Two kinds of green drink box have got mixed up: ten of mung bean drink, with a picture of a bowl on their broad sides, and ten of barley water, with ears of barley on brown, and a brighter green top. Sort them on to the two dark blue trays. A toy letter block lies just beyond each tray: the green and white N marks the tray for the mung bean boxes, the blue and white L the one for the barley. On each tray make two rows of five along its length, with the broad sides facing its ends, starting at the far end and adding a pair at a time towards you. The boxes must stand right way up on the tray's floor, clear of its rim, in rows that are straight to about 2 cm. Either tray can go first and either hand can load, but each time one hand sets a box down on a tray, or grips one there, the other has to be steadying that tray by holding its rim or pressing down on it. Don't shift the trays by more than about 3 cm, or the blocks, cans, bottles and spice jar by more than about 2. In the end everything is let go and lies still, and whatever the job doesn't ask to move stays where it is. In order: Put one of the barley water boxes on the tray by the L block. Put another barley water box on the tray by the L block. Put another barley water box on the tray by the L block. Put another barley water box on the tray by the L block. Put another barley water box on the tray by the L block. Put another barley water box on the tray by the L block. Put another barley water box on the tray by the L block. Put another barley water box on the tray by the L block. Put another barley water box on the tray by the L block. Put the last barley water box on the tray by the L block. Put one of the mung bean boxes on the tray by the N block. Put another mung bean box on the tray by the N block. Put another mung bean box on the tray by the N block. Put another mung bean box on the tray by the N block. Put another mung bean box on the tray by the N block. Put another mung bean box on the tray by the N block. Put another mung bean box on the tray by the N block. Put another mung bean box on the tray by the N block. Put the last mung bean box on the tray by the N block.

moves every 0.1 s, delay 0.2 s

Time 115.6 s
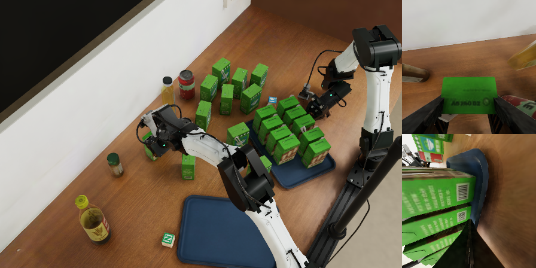C555 R585768453423544454538590521000 L458756424451575545569501572053

R510511495502496493500 L496413505510500508479
R510511495501496493500 L506390500511501508490
R510511495501496493500 L513368498513503510490
R510511495502496493500 L527361495515505511490
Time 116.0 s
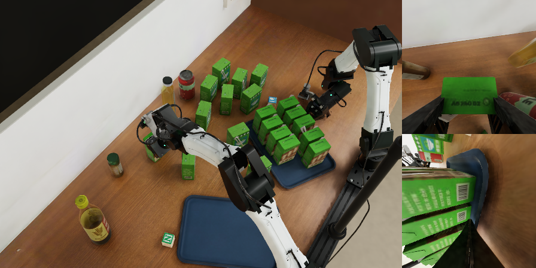C555 R585768453423544454538590521000 L460755422454579542569502572053

R510511495502496493500 L542366492515506511490
R510511495501496493500 L558389486513507509490
R510511495501496493500 L569418479508507506490
R510511495502496493500 L573443477506507504490
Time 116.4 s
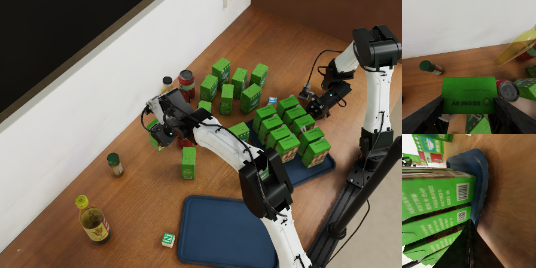C555 R585768453423544454538590521000 L470725417452573549572501569053

R510511495502496493500 L573454476506506503490
R510511495501496493500 L573458477507505504490
R510511495501496493500 L573457477508505504490
R510511495501496493500 L573460478509504503490
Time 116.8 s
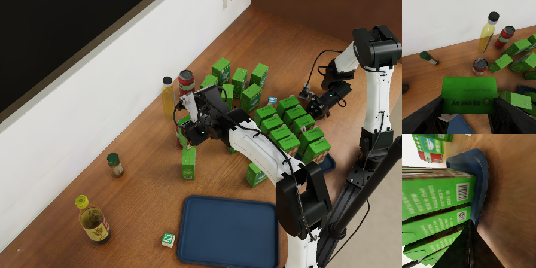C555 R585768453423544454538590521000 L495719410458575552579502561053

R510511495502496493500 L572464479509504503490
R510511495502496493500 L571470481508503502490
R510511495501496493500 L571475481508503501490
R510511495501496493500 L570480483508502501490
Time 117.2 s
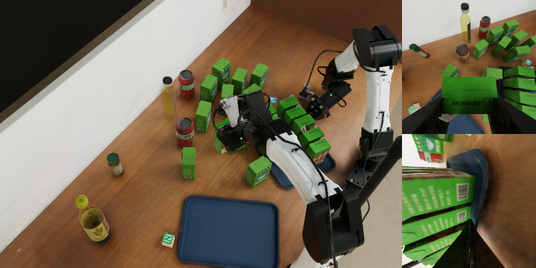C555 R585768453423544454538590521000 L522716405463574556585502553053

R510511495502496493500 L569484484508501501490
R510511495502496493500 L567490488508500501490
R510511495501496493500 L565497491508499500490
R510511495501496493500 L557510496508497500490
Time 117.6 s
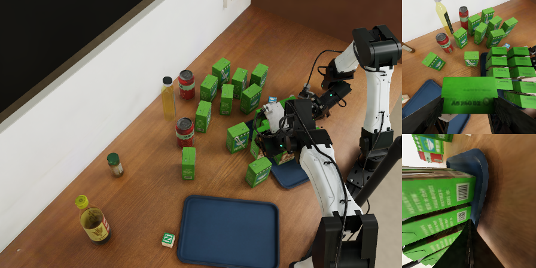C555 R585768453423544454538590521000 L549719401469575559590503543053

R510511495502496493500 L550521500508496500490
R510511495502496493500 L534535508507496500490
R510511495501496493500 L522546511505496500490
R510511495501496493500 L505542511504496500490
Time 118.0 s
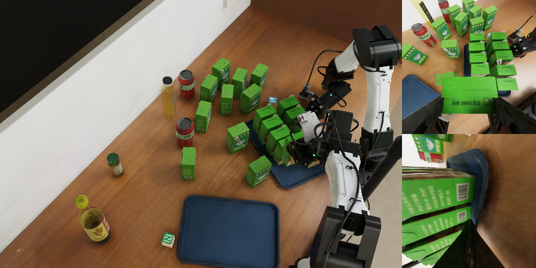C555 R585768453423544454538590521000 L569730402473574562592501538053

R510511495502496493500 L496534511503497501490
R510511495502496493500 L493520510504497501490
R510511495501496493500 L494511510504498500490
R510511495501496493500 L494505508504498500490
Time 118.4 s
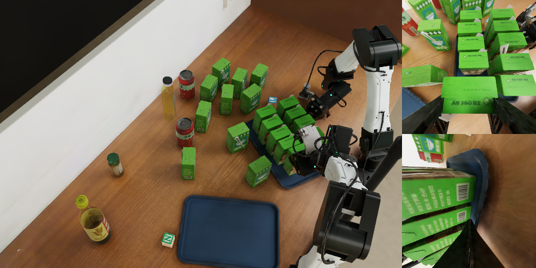C555 R585768453423544454538590521000 L572748404473574561592502539053

R510511495502496493500 L495502508504498500490
R510511495502496493500 L496500508504499501490
R510511495501496493500 L496498509504499501490
R510511495501496493500 L496503505502499500490
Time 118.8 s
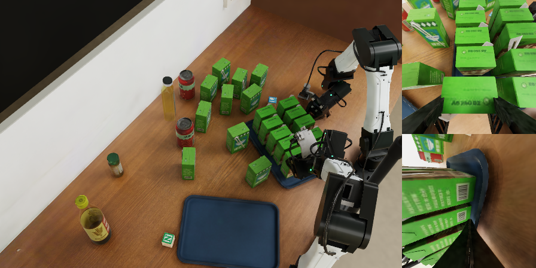C555 R585768453423544454538590521000 L571753405472574561592502540053

R510511495502496493500 L496508502500500500490
R510511495502496493500 L497504501
R510511495501496493500 L497502500
R510511495501496493500 L497502499
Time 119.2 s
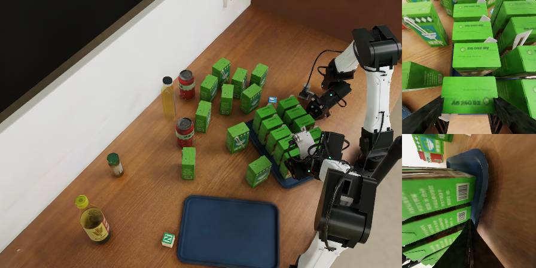C555 R585768453423544454538590521000 L570755406472574561592501540053

R510511495502496493500 L497502499
R510511495502496493500 L497502499
R510511495501496493500 L497502499
R510511495501496493500 L497502499
R510511495502496493500 L498502499
R510511495502496493500 L498502498
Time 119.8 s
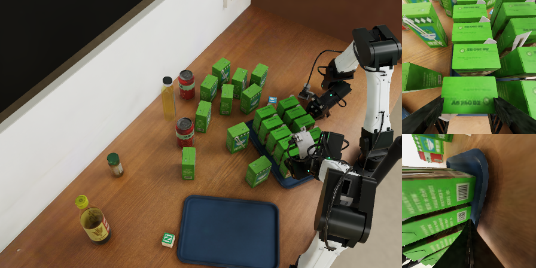C555 R585768453423544454538590521000 L570755407473574562592501539053

R510511495501496493500 L498502499
R510511495501496493500 L499498501500499500525
R510511495501496493500 L501495503501499500525
R510511495502496493500 L503474505503499499518
R510511495502496493500 L506452506506500498500
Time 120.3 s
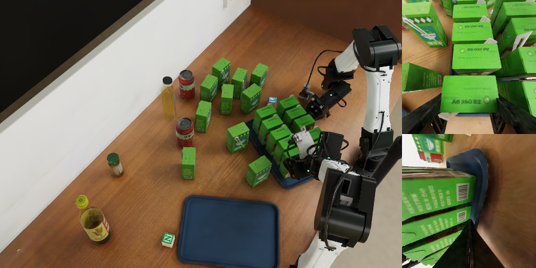C555 R585768453423544454538590521000 L570756407472574561592502540076

R510511495502496493500 L509436510508500498500
R510511495501496493500 L511424515512500497500
R510511495501496493500 L509435514510499497500
R510511495502496493500 L508450508507499498500
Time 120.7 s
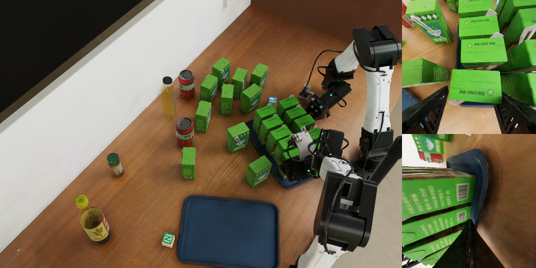C555 R585768453423544454538590521000 L569749404471577556592506539076

R510511495502496493500 L508463508507499498500
R510511495501496493500 L508467510509499498500
R510511495501496493500 L509467512510499498500
R510511495501496493500 L509467512510499497500
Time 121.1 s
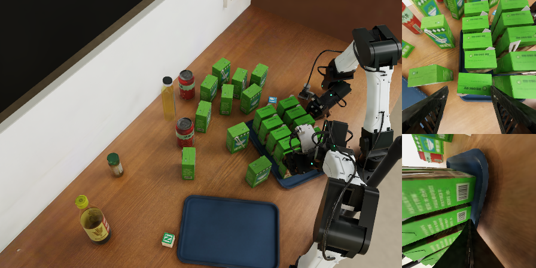C555 R585768453423544454538590521000 L569745403471579554592507539076

R510511495502496493500 L509467512510499497500
R510511495502496493500 L509468511510499497500
R510511495501496493500 L507472509508499498500
R510511495501496493500 L503483505505499499500
R510511495502496493500 L501494502
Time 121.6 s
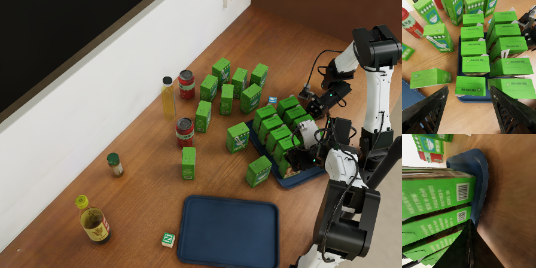C555 R585768453423544454538590521000 L571738405472575560592503540076

R510511495502496493500
R510511495501496493500
R510511495501496493500
R510511495502496493500
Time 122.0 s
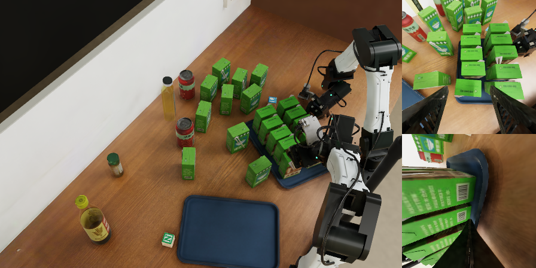C555 R585768453423544454538590521000 L571737406471574561591502541076

R509489506506496494500 L490491493503500498500
R509467516510497495500 L480481487506500496500
R516448514514499493500 L463489470506498492500
R520434507517503494500 L450508457504497489500
R516435495518505493500 L444529447501496485500
R509442485518505492500 L447536445500497481500
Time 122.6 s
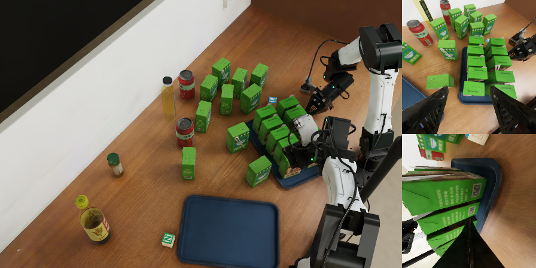C555 R588756456426552457542585531000 L560729399473568568588490546076

R494453469517507491514 L450538445501497476489
R483461460517511490509 L455537447504498473489
R468473451516514489528 L460538447506499468470
R461482448514520487521 L465538449508501465476
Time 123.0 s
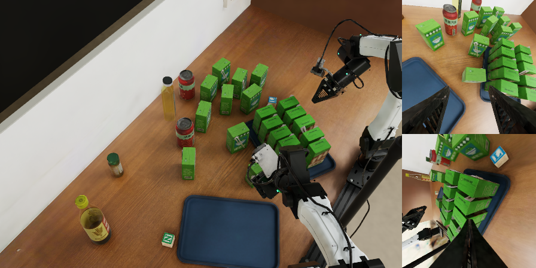C555 R586737451428566478547570555011 L536737380474569567575471560066

R458491447511526486540 L467530454512502466464
R461497454511533485529 L467522459516504467475
R466508466514538484533 L467519461519503469476
R470514479519541485520 L458511464523501475487
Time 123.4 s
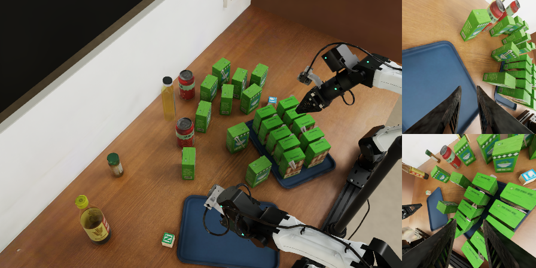C555 R566728428431573495548550572059 L517750358488574566547445570018

R467510488527541489516 L452510463524499482491
R459500487532537495507 L449515460523498486500
R455494483532532500500 L452520460520498491500
R453493480530528503500 L454525461516498495500
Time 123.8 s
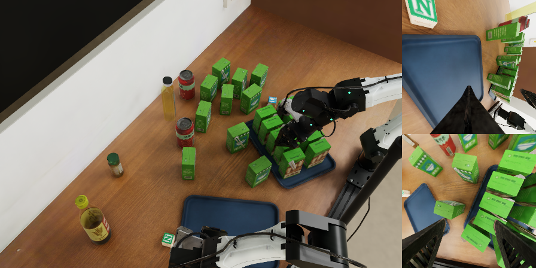C555 R554738411452585522569521569084 L502758342505565576516424564000

R459491484522522508500 L471525475512500498500
R464491488515517511500 L485525489510501500500
R481498500509512510500 L497515499508501500500
R492508507507509508500 L500507502507500500500
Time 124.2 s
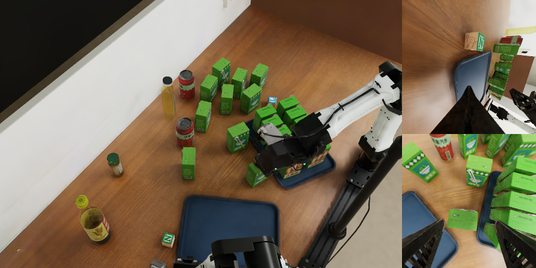C555 R541742401462579548580502560084 L491767331509558581507419558000

R499506510506506506500 L500500503507499501500
R504504511506505503500 L500500503507498500500
R506502510506504501500 L500500503506498500500
R505501510505503501500 L500500503506498499500
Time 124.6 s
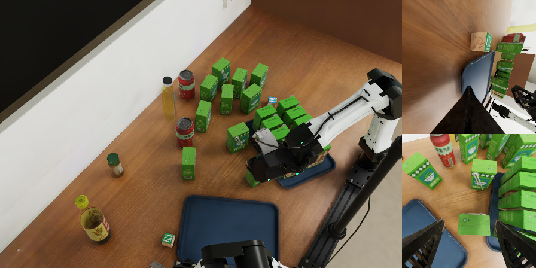C555 R538743401460576551582505557084 L491769331510557581509418557000

R505501509505503501500 L501500502505498499500
R505501509505503501500 L501501501504499499500
R504500508504503501500
R503500506503502501500
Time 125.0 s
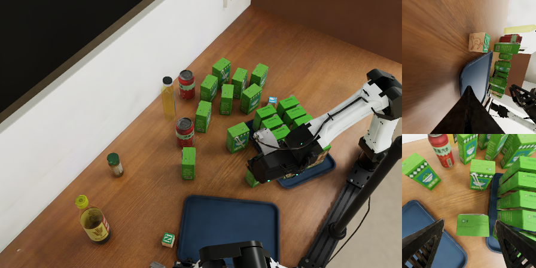C555 R538743402460575553583504555084 L491769332510554584508416553000

R502500503
R501500502
hold
hold
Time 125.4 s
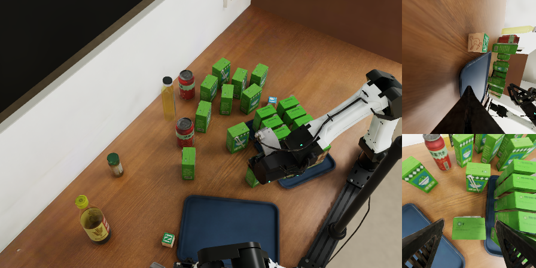C555 R539743403461573556584504554084 L491769332510552585508415552000

hold
L500504500
L500509500
L499513499499500501500
L499513499
L500513500
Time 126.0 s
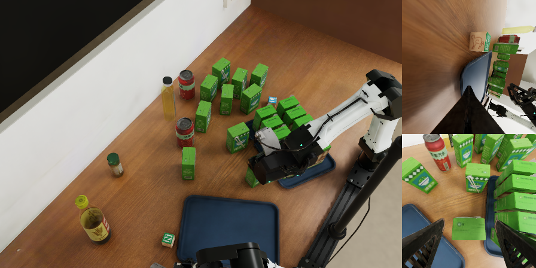C555 R539743403461573556584504554084 L491771332510552585507415552000

L502516499
L504517498
L506518497496501498500
L507517496495502498500
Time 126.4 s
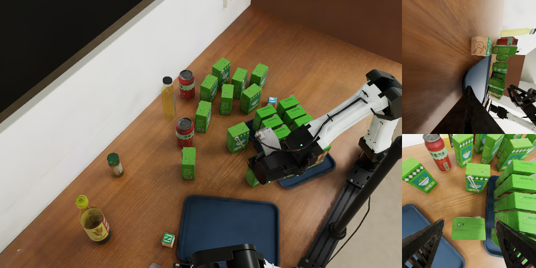C555 R539743403461573556584504554084 L490771333507548587508413548000

L508517495494502498500
L508518494493503498500
L509518494493503498500
L508518494493503498500
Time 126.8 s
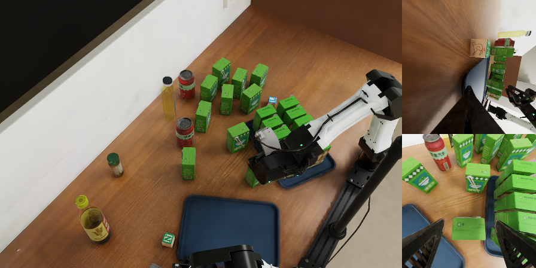C555 R539743403461573556584504554084 L490772334506547588507412546000

L508518494492503498500
L508518494492503498500
L508518493492503498500
L509518493492503498500
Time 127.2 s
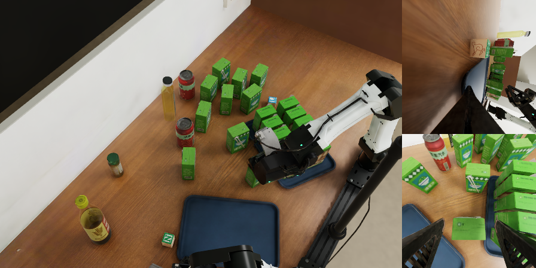C555 R539743403461573556584504554084 L489772334506546589507411545000

L508519494492503498500
L508519493492503498500
L509519494492503498500
L509519493492503498500
L509519493492503498500
R501507498500499500500 L509519493492503498500
R501515497 L509519493492503498500
R502529497 L509519493492503498500
R502541497 L509520493492503498500
R503542498501498497500 L509520493492503498500
R505537499502498495500 L509520493491503498500
